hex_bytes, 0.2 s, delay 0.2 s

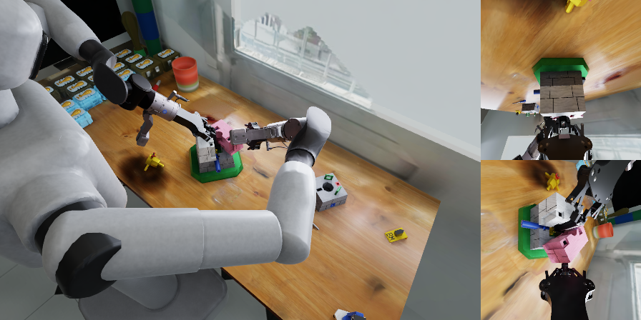R 13 628 598, -60 64 48, -12 -67 74, 0. L -97 580 580, 68 71 15, -22 0 98, 20. Camera 735, 0 78 62, 100 0 0

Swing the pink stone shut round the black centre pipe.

8347CF7ED800800800FFF800800800800800800FFF
